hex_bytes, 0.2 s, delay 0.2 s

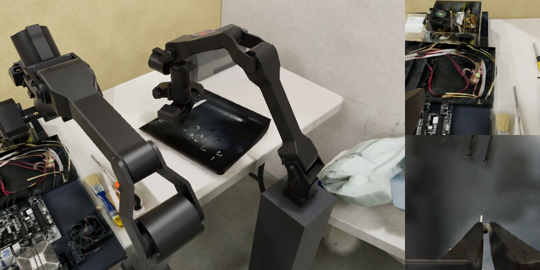R -58 675 874, 0 100 0, 44 0 90, 3. L -312 421 574, -50 63 60, 77 1 64, 86. Camera 718, 0 64 77, 100 -1 0

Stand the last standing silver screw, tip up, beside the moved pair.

8898C2876800800800FFF800800800800800800000
